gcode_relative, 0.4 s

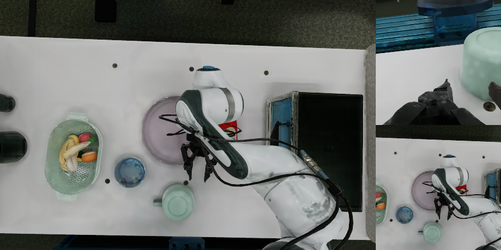R 350 -33 81, -88 5 -48, 9 99 -7, 43. Camera 504 28 935, 4 -2 -100, 2 -100 3

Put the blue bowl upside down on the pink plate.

G91 G1 X3.4 Y58.1 Z5.6 A3.7 B2.2 C-7.7 S43.8
